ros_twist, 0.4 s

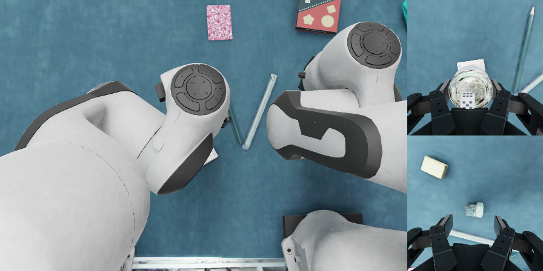R 301 -205 72, 0 -1 -100, -98 17 0, 62. L 235 25 78, -3 1 -100, 33 -94 -2, 56. Camera 122 37 869, 14 -4 -99, -3 -100 4

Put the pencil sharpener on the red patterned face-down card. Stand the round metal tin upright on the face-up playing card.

right_twist: {linear: {x: -0.001, y: -0.002, z: 0.003}, angular: {x: 0.00, y: -0.01, z: 0.01}}
right_gripper: {position: 0.062}
left_twist: {linear: {x: -0.013, y: -0.004, z: -0.054}, angular: {x: 0.01, y: 0.01, z: 0.06}}
left_gripper: {position: 0.016}
